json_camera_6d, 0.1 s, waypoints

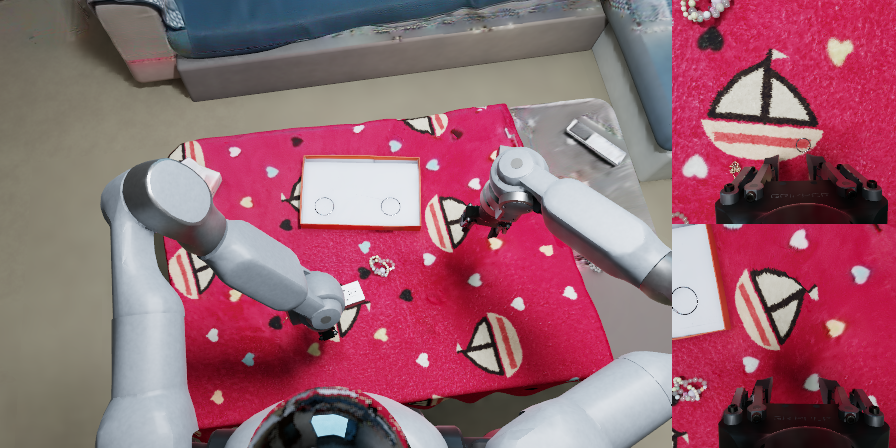R 306 20 1187, 2 34 94, 98 18 -8, 49. L -26 232 1245, 3 33 94, 35 88 -32, 29. Camera 1292, -2 -34 -94
{"right": {"position": [0.306, 0.020, 1.187], "rotation": [0.194, -0.923, 0.332, 0.981, 0.177, -0.081], "gripper": 0.049}, "left": {"position": [-0.026, 0.232, 1.245], "rotation": [0.936, -0.341, 0.086, 0.350, 0.880, -0.322], "gripper": 0.029}}

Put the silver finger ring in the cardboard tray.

{"right": {"position": [0.306, 0.020, 1.187], "rotation": [0.191, -0.923, 0.335, 0.981, 0.174, -0.082], "gripper": 0.050}, "left": {"position": [-0.020, 0.239, 1.244], "rotation": [0.941, -0.326, 0.085, 0.336, 0.885, -0.323], "gripper": 0.030}}
